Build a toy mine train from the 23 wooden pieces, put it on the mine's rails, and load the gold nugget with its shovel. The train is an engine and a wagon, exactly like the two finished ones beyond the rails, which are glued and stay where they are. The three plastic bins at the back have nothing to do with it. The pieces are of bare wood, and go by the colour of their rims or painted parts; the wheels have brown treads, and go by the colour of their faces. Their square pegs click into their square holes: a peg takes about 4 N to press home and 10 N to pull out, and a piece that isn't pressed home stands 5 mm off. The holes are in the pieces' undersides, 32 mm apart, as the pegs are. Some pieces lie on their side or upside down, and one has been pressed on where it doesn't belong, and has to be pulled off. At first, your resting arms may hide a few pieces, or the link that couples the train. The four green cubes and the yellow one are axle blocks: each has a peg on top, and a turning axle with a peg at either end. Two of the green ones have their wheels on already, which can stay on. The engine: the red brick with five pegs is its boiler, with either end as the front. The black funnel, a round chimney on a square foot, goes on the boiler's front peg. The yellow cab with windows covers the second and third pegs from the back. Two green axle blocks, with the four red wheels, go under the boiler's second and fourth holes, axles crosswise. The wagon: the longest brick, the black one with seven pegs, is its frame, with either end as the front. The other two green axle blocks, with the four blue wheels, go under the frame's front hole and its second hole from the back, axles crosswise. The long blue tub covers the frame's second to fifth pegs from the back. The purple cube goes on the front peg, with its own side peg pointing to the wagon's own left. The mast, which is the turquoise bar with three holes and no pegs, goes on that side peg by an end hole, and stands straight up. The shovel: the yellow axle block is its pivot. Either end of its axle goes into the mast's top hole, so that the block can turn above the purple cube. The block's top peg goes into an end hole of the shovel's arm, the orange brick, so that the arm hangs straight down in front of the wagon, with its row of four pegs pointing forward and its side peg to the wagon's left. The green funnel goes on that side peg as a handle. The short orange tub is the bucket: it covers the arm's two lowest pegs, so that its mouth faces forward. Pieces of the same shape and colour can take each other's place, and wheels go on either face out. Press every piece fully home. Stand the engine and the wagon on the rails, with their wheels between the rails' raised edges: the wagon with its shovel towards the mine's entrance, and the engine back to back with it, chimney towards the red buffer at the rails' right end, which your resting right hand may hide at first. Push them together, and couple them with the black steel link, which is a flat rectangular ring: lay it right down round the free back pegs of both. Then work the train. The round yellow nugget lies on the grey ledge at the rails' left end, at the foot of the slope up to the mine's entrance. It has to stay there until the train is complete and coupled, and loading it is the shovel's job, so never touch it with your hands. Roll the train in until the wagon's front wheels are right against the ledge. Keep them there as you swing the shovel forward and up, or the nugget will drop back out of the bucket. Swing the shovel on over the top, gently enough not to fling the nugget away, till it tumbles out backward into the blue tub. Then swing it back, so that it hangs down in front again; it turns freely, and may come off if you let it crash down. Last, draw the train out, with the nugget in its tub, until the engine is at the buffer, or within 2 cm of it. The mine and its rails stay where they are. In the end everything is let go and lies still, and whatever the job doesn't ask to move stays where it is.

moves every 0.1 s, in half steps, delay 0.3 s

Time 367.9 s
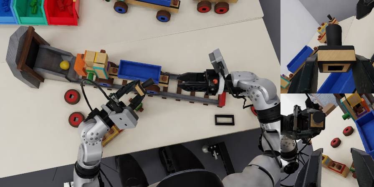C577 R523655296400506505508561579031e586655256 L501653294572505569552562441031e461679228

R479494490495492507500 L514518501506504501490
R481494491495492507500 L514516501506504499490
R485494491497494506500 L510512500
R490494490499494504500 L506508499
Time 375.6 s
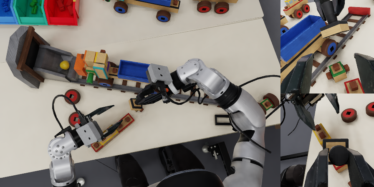C577 R496665284417543464475528593018e565649271 L483668278581522554549525416043e452674211

R484538485531472477490 L483522493469504490500
R484540487531472477490 L483522493467504490500
R484542487531472477490 L481520492467504490500e479470506
R484544489531472477490 L479520492469504490500e477466506
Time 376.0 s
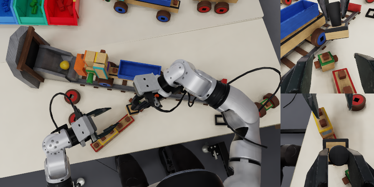C577 R493670280430559460461516591018e560646273 L481672276584527547547507412043e450671212

R491532494521484484490 L487512494479502492500
R492528497517486485490 L491506496485502491500
R492526499517488487490 L489504496487502494500
R491526496517486487490 L484506497485502493500
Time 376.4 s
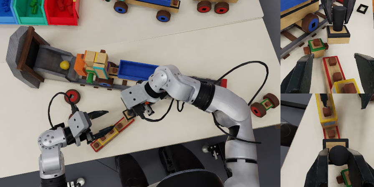C577 R490676277444573460448507585018e553644274 L478676275586532539544488411043e447667213

R494522499516488491490 L486506498487500496500
R496514501511492494490 L490502500492500497500e488478500
R496512501509494494490 L490500498494500497500e486474499
R494514501509494494490 L490498500494500497500
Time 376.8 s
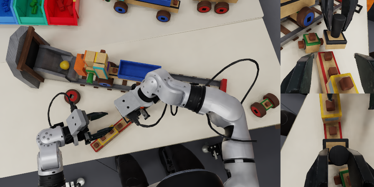C577 R488680276453580462441504581018e549644274 L477678274588532534542479412043e446666214

R494516499511492494490 L492498501495500495500
R494516501511492494490 L488498500492498497500
R495512503509494496490 L490498500494498497500
R495506503507496497490 L491494503
